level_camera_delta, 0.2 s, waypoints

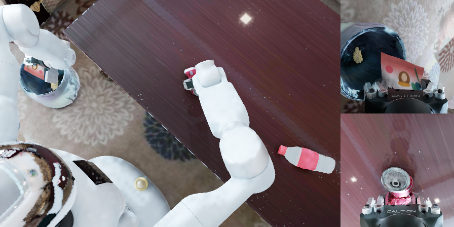R 90 1257 441, -11 94 32, -95 0 -32, 51. L -590 1412 572, -64 74 19, -76 -64 -6, 75. Camera 1765, 0 97 24, 100 0 0

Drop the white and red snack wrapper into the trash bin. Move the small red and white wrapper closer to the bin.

R500500500500500500475 L502501499500500500469
